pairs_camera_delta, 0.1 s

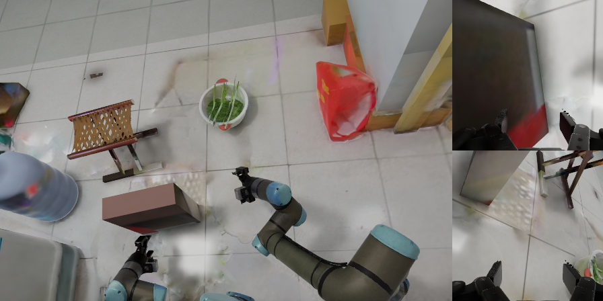R 45 131 1365, -46 -6 89, -23 -96 -18, 74. L -324 397 1376, 13 -26 96, 10 96 25, 67. Camera 1503, -19 -39 -90

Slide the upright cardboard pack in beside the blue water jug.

R: position x=+54 y=-33 z=-8 grip=+9 | L: position x=+69 y=-2 z=+12 rotation rx=-9.6 ry=-7.4 rz=-0.3 grip=-1
